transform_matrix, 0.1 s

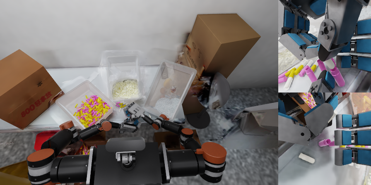R 447 24 74, -13 25 -96, -97 -23 7, 3, tips -98 -73 130, -84 -89 119, -55 -96 105, -30 -111 100. L 447 -1 36, 98 -11 -14, -10 -99 5, 11, tips -101 72 131, -87 97 123, -57 104 113, -31 116 104. Camera -103 -37 1370, 53 -4 -84, -5 -100 1
right matrix: 0.206 -0.969 -0.135 0.447 -0.939 -0.235 0.251 0.024 -0.275 0.075 -0.959 0.074; gripper: 0.003; thumb: -0.098 -0.073 0.130; index: -0.084 -0.089 0.119; middle: -0.055 -0.096 0.105; ring: -0.030 -0.111 0.100
left matrix: 0.144 -0.099 0.985 0.447 0.038 -0.994 -0.106 -0.001 0.989 0.053 -0.140 0.036; gripper: 0.011; thumb: -0.101 0.072 0.131; index: -0.087 0.097 0.123; middle: -0.057 0.104 0.113; ring: -0.031 0.116 0.104

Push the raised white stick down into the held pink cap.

right matrix: 0.207 -0.969 -0.135 0.447 -0.939 -0.235 0.251 0.024 -0.275 0.075 -0.959 0.072; gripper: 0.002; thumb: -0.099 -0.072 0.131; index: -0.085 -0.089 0.119; middle: -0.055 -0.096 0.104
left matrix: 0.145 -0.099 0.985 0.448 0.039 -0.994 -0.105 -0.001 0.989 0.054 -0.140 0.035; thumb: -0.100 0.072 0.131; index: -0.087 0.096 0.123
